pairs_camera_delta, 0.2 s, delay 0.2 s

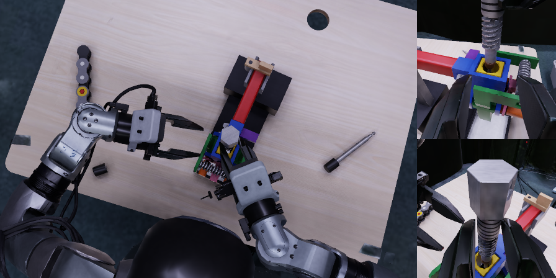R 36 9 802, -35 -84 42, 93 -37 4, 20. L -22 5 852, 96 18 22, -15 98 -15, 37. Camera 1082, 0 -17 -99

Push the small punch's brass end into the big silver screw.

R: position x=-1 y=+3 z=+13 rotation rx=+0.5 ry=-0.4 rz=-0.4 grip=-20 | L: grip=+1
